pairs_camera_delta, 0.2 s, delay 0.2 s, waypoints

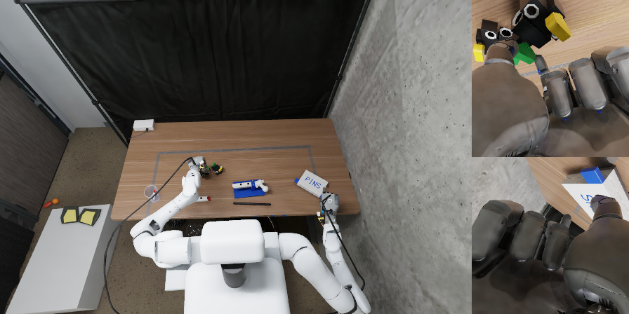R 504 217 1413, 29 -6 95, -34 93 16, 35, tips -64 -141 233, -60 -185 233, -30 -144 134, -9 -147 131, 10 -154 122. L -181 70 1523, 18 45 87, -47 -74 48, 27, tips -61 149 223, -60 188 225, -30 153 127, -9 155 123, 10 161 115. Camera 1392, -1 -54 -84

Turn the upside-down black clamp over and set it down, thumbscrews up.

R: position x=+5 y=+16 z=+30 rotation rx=+0.0 ry=+0.0 rz=+0.1 grip=-1 index index_x=+0 index_y=+1 index_z=+0 | L: position x=-1 y=+10 z=+16 rotation rx=+0.0 ry=-0.1 rz=+0.1 grip=-27 index index_x=+0 index_y=+0 index_z=+0
